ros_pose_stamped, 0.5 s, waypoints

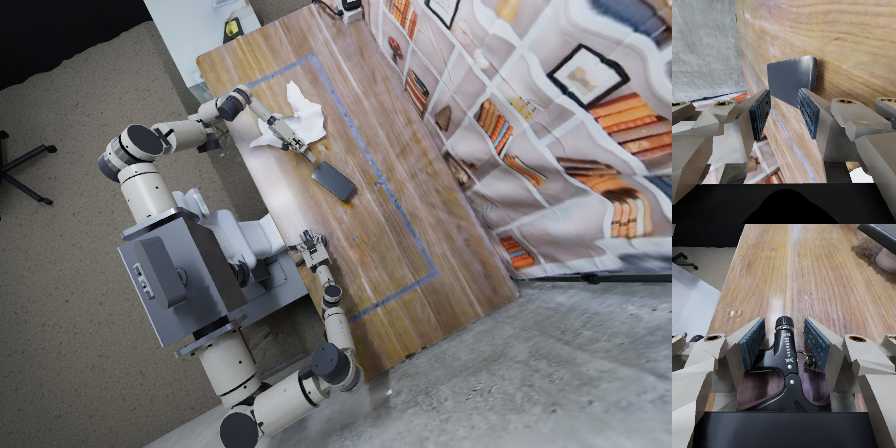R 348 -15 23, 1 72 -69, 100 -1 0, 41. L 497 229 96, 34 -80 -50, -20 46 -87, 29. Camera 410 -151 1232, 5 10 -99, 88 -47 0
right_pose: {position: {x: 0.3477, y: -0.0145, z: 0.0231}, orientation: {x: -0.652, y: -0.649, z: -0.278, w: 0.275}}
right_gripper: {position: 0.0411}
left_pose: {position: {x: 0.4970, y: 0.2285, z: 0.0959}, orientation: {x: -0.174, y: 0.848, z: -0.490, w: 0.101}}
left_gripper: {position: 0.0285}

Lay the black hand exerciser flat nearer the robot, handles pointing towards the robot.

right_pose: {position: {x: 0.3485, y: -0.0173, z: 0.0395}, orientation: {x: -0.653, y: -0.649, z: -0.278, w: 0.275}}
right_gripper: {position: 0.0471}
left_pose: {position: {x: 0.4970, y: 0.2284, z: 0.0959}, orientation: {x: -0.174, y: 0.848, z: -0.490, w: 0.101}}
left_gripper: {position: 0.0296}
